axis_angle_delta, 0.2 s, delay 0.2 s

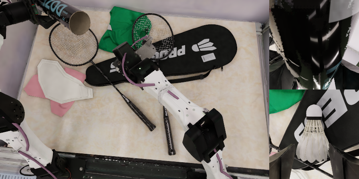R 433 94 69, 55 17 -82, -42 -79 -45, 60. L 552 332 270, 68 -65 -34, 50 7 86, 62. Camera 154 23 771, 25 2 -97, 10 -99 0

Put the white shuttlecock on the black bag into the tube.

right position: 0.3 -0.2 -0.7; rotation: -0.78 -0.43 -0.46 1.4; gripper: 5.1
left position: 0.0 0.0 0.0; gripper: 2.1
